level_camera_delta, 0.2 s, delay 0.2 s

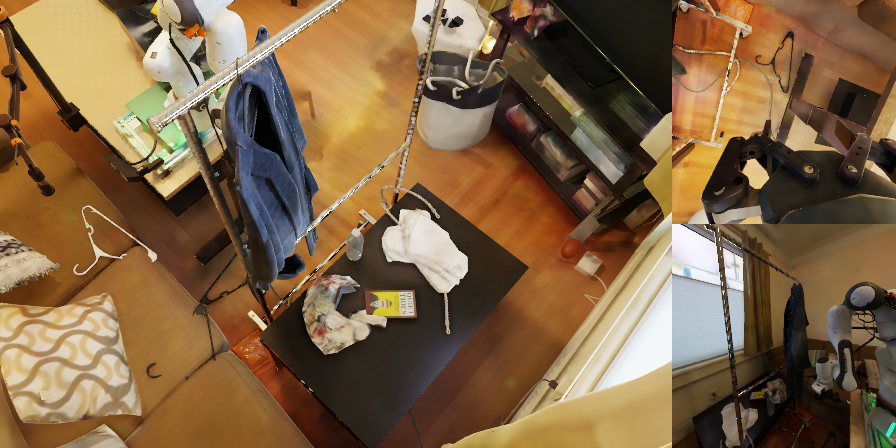R -318 1559 1005, -21 98 -4, -87 -17 46, 89. Camera 1825, 0 89 45, 100 0 0

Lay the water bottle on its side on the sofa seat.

R656518494466468503499
